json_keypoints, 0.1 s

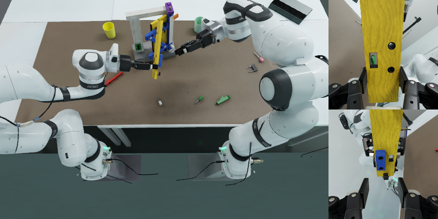R 375 -67 321, -44 88 -16, 67 21 -71, 45. L 319 45 293, 7 -96 -26, -69 -24 69, 52. Camera -226 3 1034, 40 0 -92, -1 -100 0
{"right": {"points": [428.5, -172.7, 339.3, 353.2, -73.8, 343.7, 397.2, -59.9, 297.4]}, "left": {"points": [310.3, 160.4, 324.3, 294.3, 36.3, 318.1, 343.9, 53.5, 268.2]}}

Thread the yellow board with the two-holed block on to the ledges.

{"right": {"points": [431.8, -158.5, 338.8, 356.9, -59.7, 349.6, 401.9, -42.7, 304.4]}, "left": {"points": [310.4, 160.5, 324.4, 308.1, 41.0, 304.5, 330.3, 48.7, 282.2]}}
